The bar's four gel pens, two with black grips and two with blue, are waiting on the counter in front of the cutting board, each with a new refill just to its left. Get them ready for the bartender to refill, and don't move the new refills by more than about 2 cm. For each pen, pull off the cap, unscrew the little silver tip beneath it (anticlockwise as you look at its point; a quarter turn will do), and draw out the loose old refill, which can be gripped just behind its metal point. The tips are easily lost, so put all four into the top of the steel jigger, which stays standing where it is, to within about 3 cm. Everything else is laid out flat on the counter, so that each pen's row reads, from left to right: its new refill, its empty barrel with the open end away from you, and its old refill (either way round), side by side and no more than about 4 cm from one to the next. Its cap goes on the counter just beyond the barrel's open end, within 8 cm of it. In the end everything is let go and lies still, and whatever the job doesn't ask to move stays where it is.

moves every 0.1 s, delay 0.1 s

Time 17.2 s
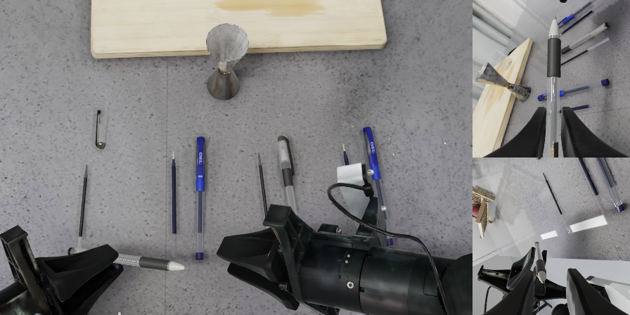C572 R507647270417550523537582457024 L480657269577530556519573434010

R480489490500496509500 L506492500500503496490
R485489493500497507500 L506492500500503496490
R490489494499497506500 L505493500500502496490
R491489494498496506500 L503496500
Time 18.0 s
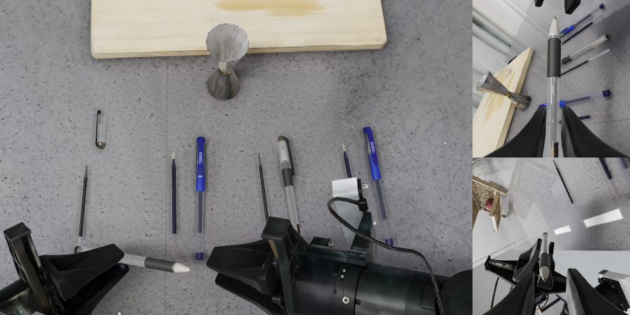C572 R504645267413544524531585457024 L482655269580528554520572434010

R496495497500497502500
R498497499
R499498500
hold
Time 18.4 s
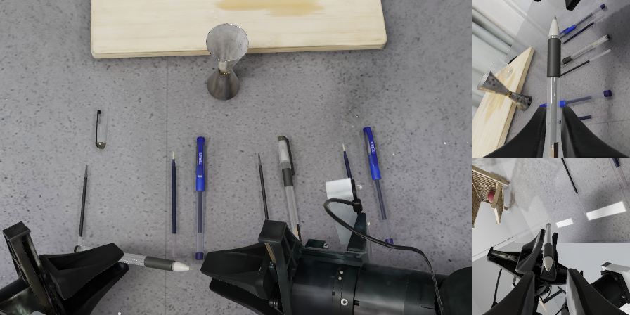C572 R503644266412542521530585458024 L482655269580527554520572434010

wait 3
R494502501
R488505501
R486506503
R487506506
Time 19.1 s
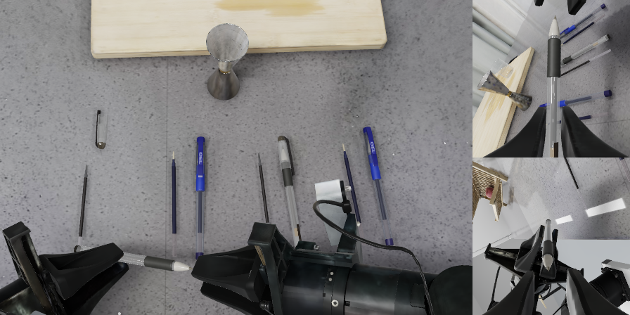C572 R500645265411542519531585457024 L482655269580527554520572434010

R489505507
R491505507
R495502505
R498501504
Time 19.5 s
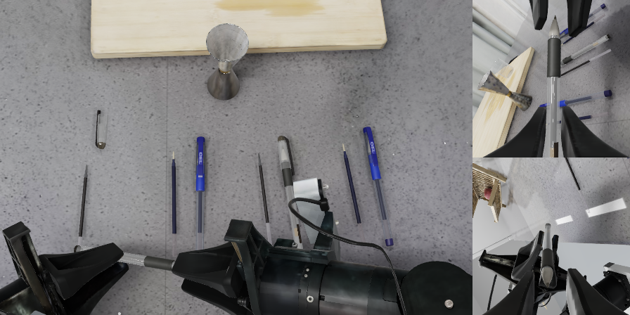C572 R496647267411542519530585457024 L482655269580527554520572434010

R500499503
R501499502
R501499502
R502499502
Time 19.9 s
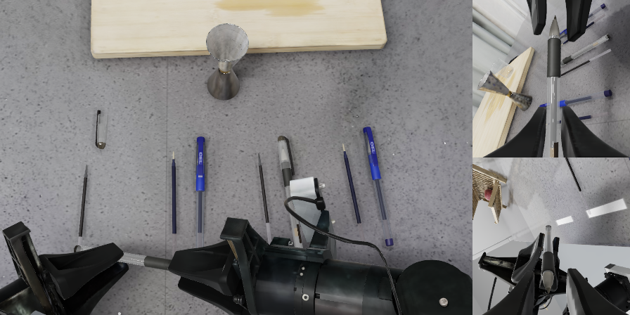C572 R495647267411542520530585457024 L482655269580527554520572434010

R501499501501500500475
R501499501501500500475
R501499500501500500490
R501501499500500500493
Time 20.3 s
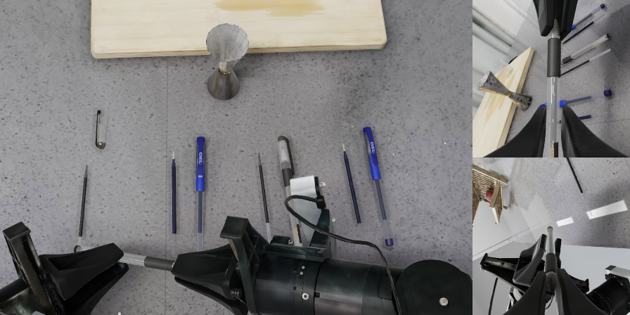C572 R495647267411541520530585458007 L482655269580527554520572434010

R501500499500500500493
R501500499500500500493
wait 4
R500501500516493496493
R500500499532486492493
R500500499549479489493
R500501500557475487493
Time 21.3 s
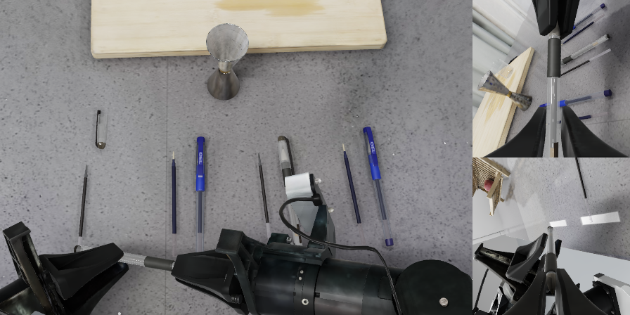C572 R495646267411541520537590480007 L482655269580527554520572434010

R500501499561473485493
R500501499562472485493
R500501499562472485493
R500501499563472485493
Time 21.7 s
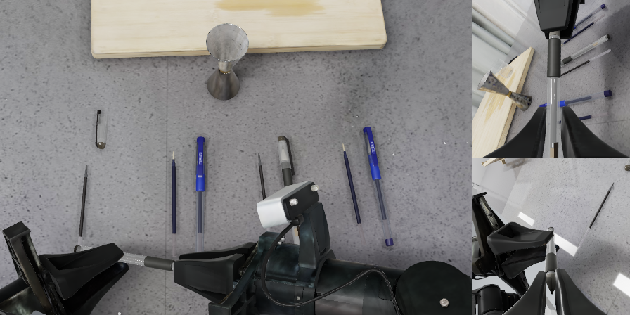C572 R495646267411541520545572552007 L482655269580527554520572434010

R500501499558474486493
R500501499554475486493
R500501499538482490493
R500501498524489494493
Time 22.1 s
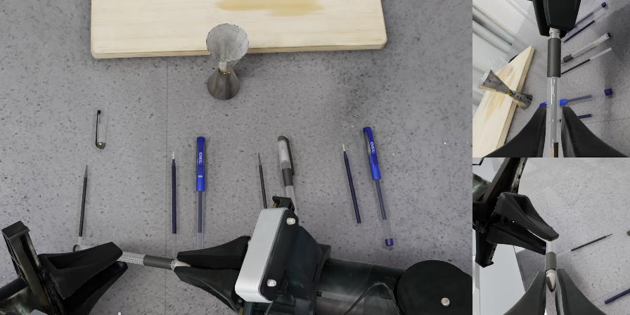C572 R495646267411541520529516594007 L482655269579528554520572434010

R505498498511495497493
R511496497503498499493
R515494496
R517493496
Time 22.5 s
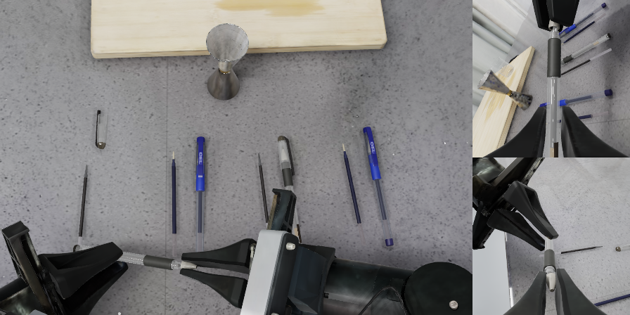C572 R497645267412542521522498598007 L482655269579527554521572434010

R515495510496506498493
R513497524494513496493
R514496544493522493493
R518493560493528492493
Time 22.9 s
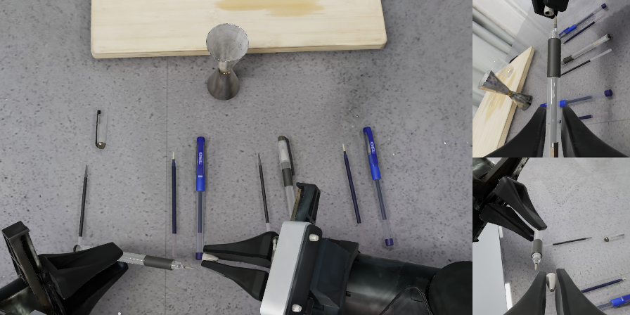C572 R503643272416546528531499595007 L482655269580527554521572434010

R519492569493532492493
R520493571494533492493
R519490569494532492493
R518487566495530493493
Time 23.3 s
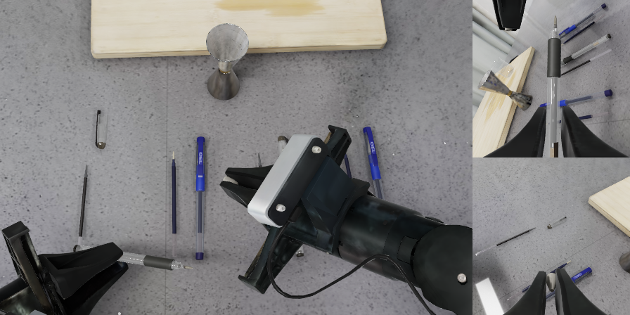C572 R507642289431557544555502584007 L482655269580527554521572434010

R517485564495530493493
R517484563496530492493
R513486559497527493493
R509486555499523495493
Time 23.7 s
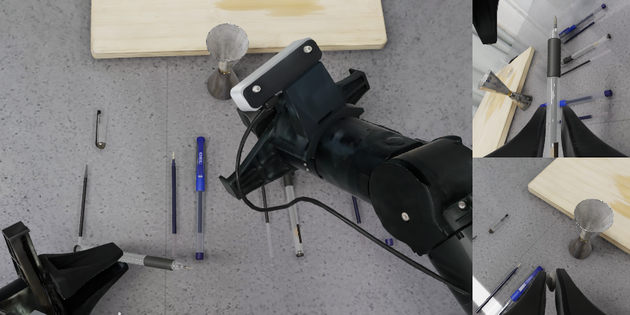C572 R511641307454571553577503563007 L482655269580527554521572434010

R498488550501515498493
R489488546504508500493
R490485533507504501493
R495482522509502502493
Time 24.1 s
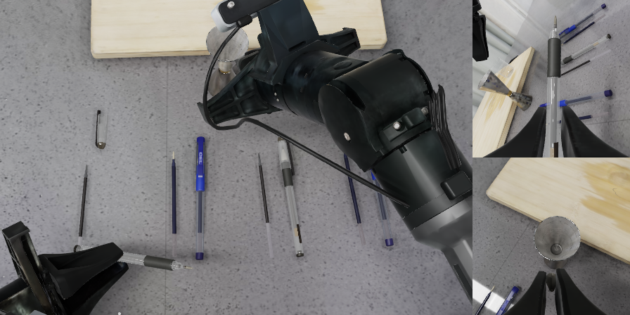C572 R510644319467579551586503551007 L482655269580527554520572434010

R499478515510502502493
R500475513511502502493
R500475513511502502493
R500476513511502502493
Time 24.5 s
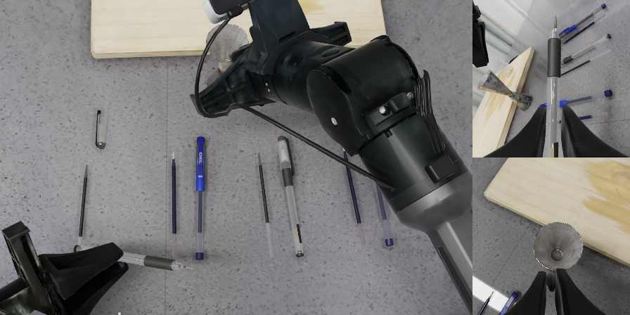C572 R510645321467580550586503551007 L482655269580527554520572434010

R500478512510502502493
R499482509509501503493
R498487505506500502493
R499491503504500502493
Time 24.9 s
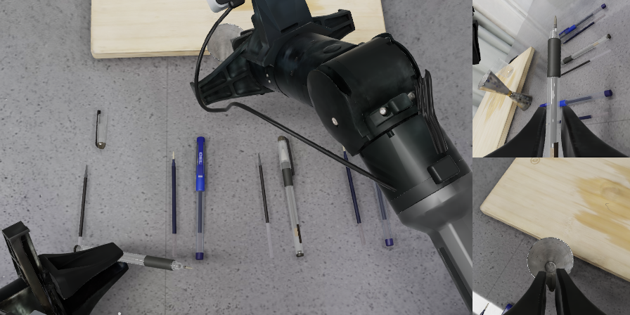C572 R510641324467576556587501550007 L482655269580527554520572434010

R500496500
hold
hold
R500502499
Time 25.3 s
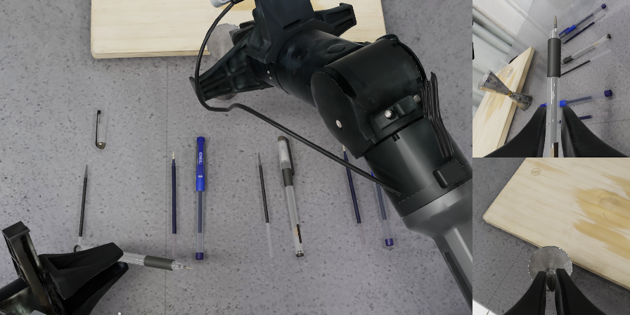C572 R509639324466574558587500550007 L482655269580527554520572434010

R500502500
hold
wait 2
R497507505498500499493
R495513510496500497493
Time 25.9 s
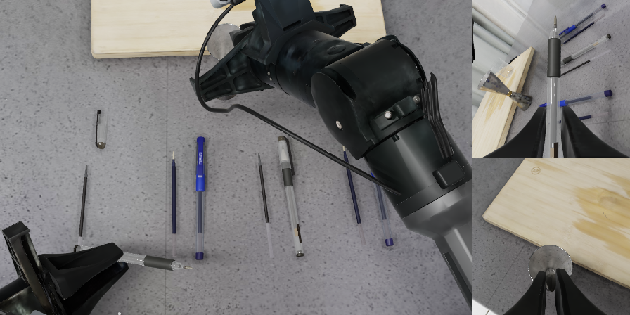C572 R509640324466574558587501550007 L482655269580527554520572434010

R493518513494500496493
R493523513492500496493
R495523509492500496493
R497521505493500496493
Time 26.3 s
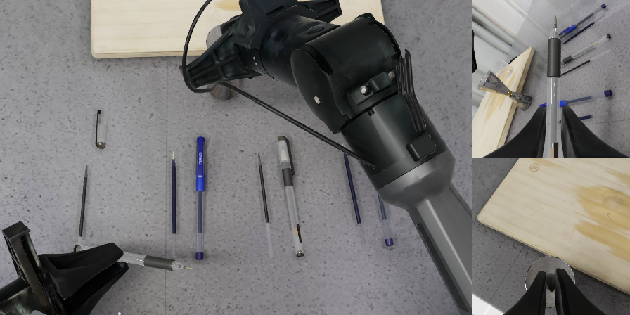C572 R507644328468577555587500550007 L482655269580527554520572434010

R499519501494500496493
R500517500494500497493
R500512499496500498493
R501507499497500498493
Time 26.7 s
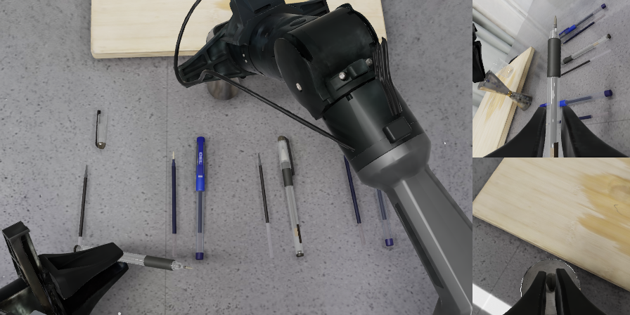C572 R506650330470581551587500550007 L482655269580527554520572434010

R501504498
R501503498
R501502498498500499514
R501502498498500499507
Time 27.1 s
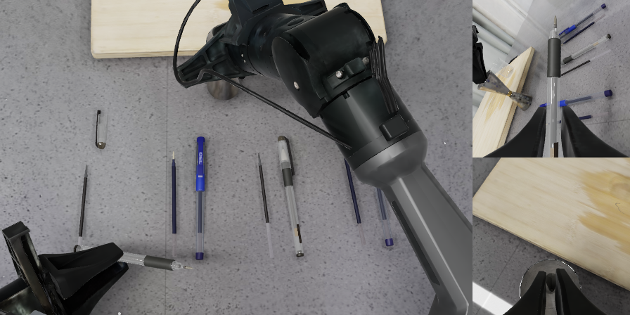C572 R506650330471581551587500550008 L482655269580527554520572434010

R501501498
hold
hold
hold
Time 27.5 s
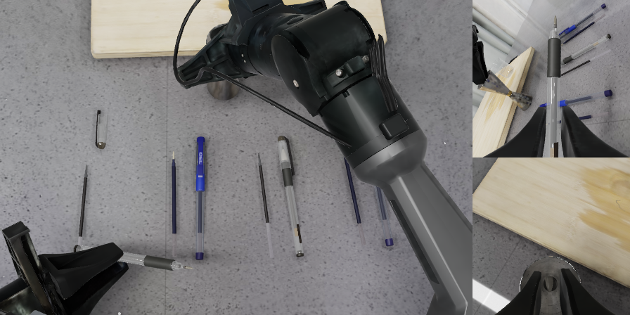C572 R506650329471582550587500550014 L482655269580527554520572434010

R500494500501500501500
R500488500503500502500
R500483500505500502500 L502503502503496505490
R500478500506500503500 L503506503506492509490
R505475490508500504500 L503509507506488517490
R511475480509500505500 L501513510504485522490
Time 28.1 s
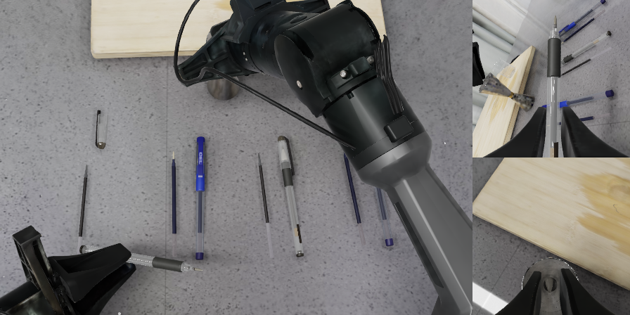C572 R507647329470580551587500550014 L484655269576529558517576438010

R512484470509494502500 L499515512496486525490
R510492466508488500500 L499514512489487525490
R506505462508480495500 L496510512486489519490
R501506474505485496500 L499510506485495513490
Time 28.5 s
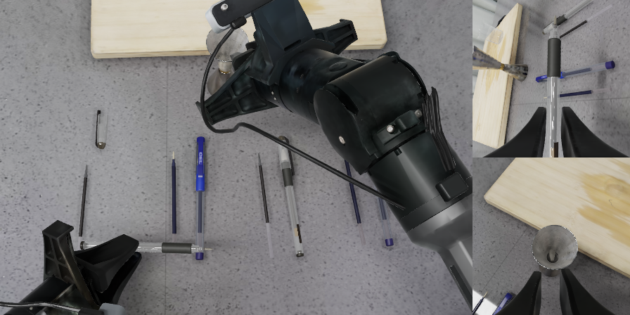C572 R511643318466576555583497556014 L484660273556550566508576436010

R501511474505482495500 L500511503481498512490
R501516468505479494500 L504512500475501509490
R501521460505474492500 L504512501470501506490
R502522458505473491500 L502510501473502503490
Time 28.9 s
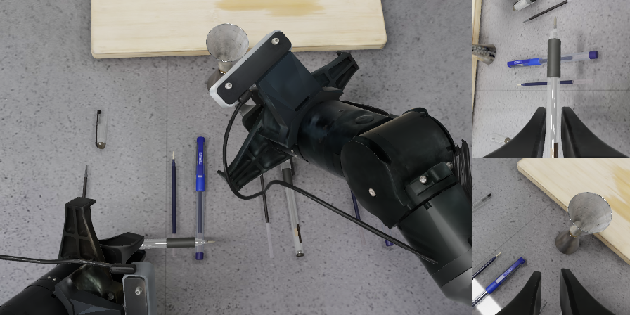C572 R512647306459577549566488574014 L485663274547571552504557418010

R503523458505473491500 L501509501476503501490
R504523457505473491504 L498505500485503501490
R504523457505473491500 L497502498492502501490
R503523458504473490500 L495501497497501501490
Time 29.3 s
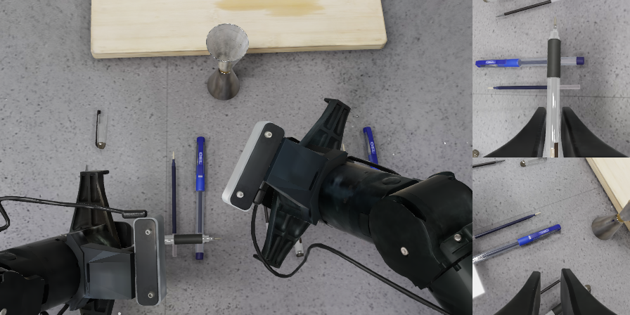C572 R514652291454579540537476590016 L487665275548581533504536407010

R502523458504473490500 L495501497
R498524463503476491500 L495501498
R494526466501479493500 L495501497
R485527479499488496500 L495501498
